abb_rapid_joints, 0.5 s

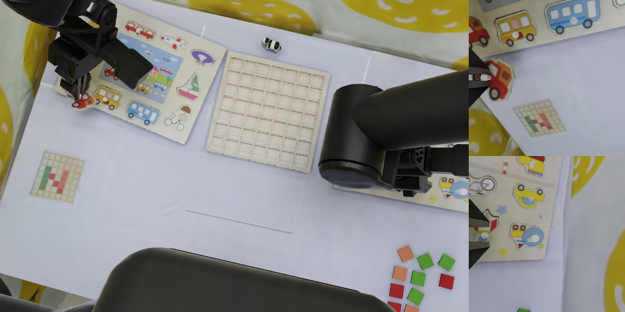R joints -100 -11 144 -108 89 -76 12, 314 -298 78, 8 -62 -78, -99 -13 0, 16. L joints -120 26 -175 -101 43 9 -51, 305 369 100, -45 26 -85, -82 26 51, 7. Camera 149 20 821, 15 4 -99, 26 -97 0
T_ROB_R: MoveAbsJ [-100.3,-10.5,144.5,-108.2,89.2,-76.2,11.8], vmax, fine, tool0;
T_ROB_R: g_MoveTo 15.9;
T_ROB_L: MoveAbsJ [-119.9,26.5,-174.6,-101.5,43.0,8.6,-51.4], vmax, fine, tool0;
T_ROB_L: g_MoveTo 6.7;

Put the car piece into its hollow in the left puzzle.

T_ROB_R: g_MoveTo 17.2;
T_ROB_L: MoveAbsJ [-113.2,39.1,-160.7,-99.3,61.4,44.0,-34.3], vmax, fine, tool0;
T_ROB_L: g_MoveTo 0.0;
